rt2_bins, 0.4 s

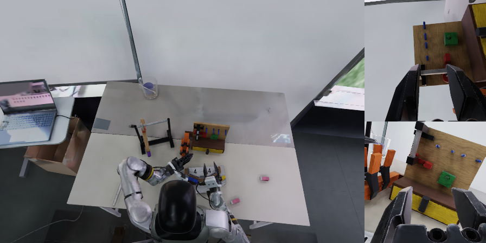R 275 -138 110, 98 18 10, 14 -93 33, 41. L 298 -44 152, 60 -80 -2, 5 7 -100, 26. Camera -90 -17 1136, 51 2 -86, 4 -100 0

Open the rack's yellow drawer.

0 135 131 120 154 174 105 131 128 128 128 128 128 128 170
